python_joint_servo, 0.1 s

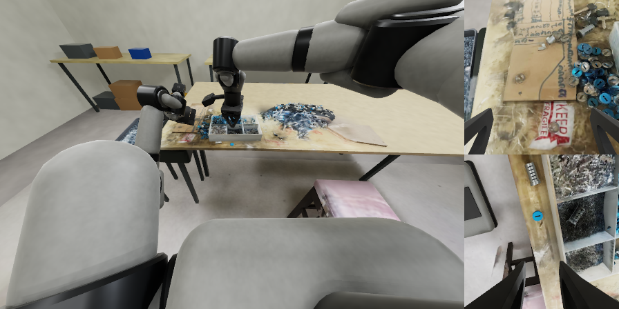R joints -94 6 -74 -76 31 71 -56, 527 49 133, 14 -3 -99, 97 -20 14, 30. L joints -17 23 10 -127 39 90 19, 595 279 116, 74 11 -66, -3 -98 -20, 89. Torso joints 560. Base. Camera 64 58 418, 70 -1 -71, -1 -100 0
right.servo_j([-1.649, 0.108, -1.294, -1.329, 0.537, 1.238, -0.983])
right.gripper.move(0.030)
left.servo_j([-0.301, 0.407, 0.167, -2.211, 0.688, 1.562, 0.339])
left.gripper.move(0.089)
torso.move(0.560)
base.move(0.000, 0.000, 0.000)

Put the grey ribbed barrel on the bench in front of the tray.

right.gripper.move(0.029)
base.move(0.010, 0.001, 0.000)
